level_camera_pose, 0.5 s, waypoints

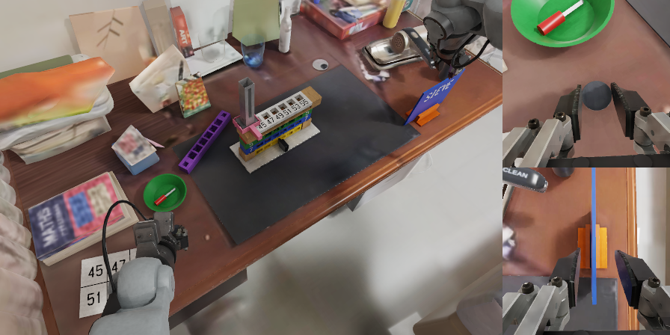R 514 619 668, 42 87 28, 55 0 -84, 35. L -199 782 292, -6 79 61, 100 0 10, 27. Camera 814, -1 86 52, 100 1 0
R629655417542587528555500416035 L450695323494579561600500510027

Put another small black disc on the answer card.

L427693308493579561599500511000
